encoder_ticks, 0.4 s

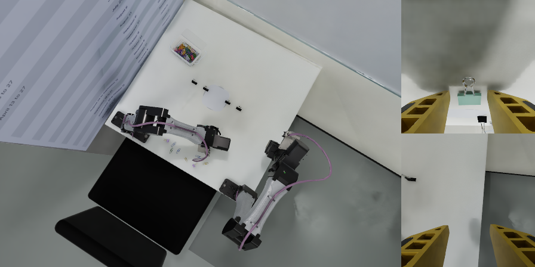R joints -4 61 59 -59 -6 -11, 255 -312 188, 48 7 -87, 14 -99 0, 50. L joints -71 118 79 -52 -24 86, 185 -12 15, 37 16 -92, -39 92 1, 45. Camera 16 -75 1213, 11 7 -99, 53 -85 0
2002,2746,2714,1382,1982,1928,50,1244,3393,2943,1454,1778,3028,45

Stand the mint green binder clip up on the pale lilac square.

2002,2746,2714,1382,1982,1928,50,1249,3392,2936,1461,1777,3029,44
